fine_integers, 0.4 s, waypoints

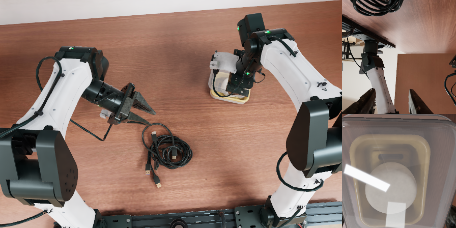R 417 -197 84, 14 7 -99, 94 -31 11, 90. L 273 76 181, -34 -79 -51, 93 -37 -4, 28. Camera 72 30 786, 32 -2 -95, -7 -100 0
41671,-19681,8393,25069,18283,2390,9048,27320,7621,18087,19305,13429,-11317,2809

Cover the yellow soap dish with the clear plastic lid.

41567,-20404,7733,25097,18307,2184,8638,27331,7631,18069,19293,13451,-11314,2908
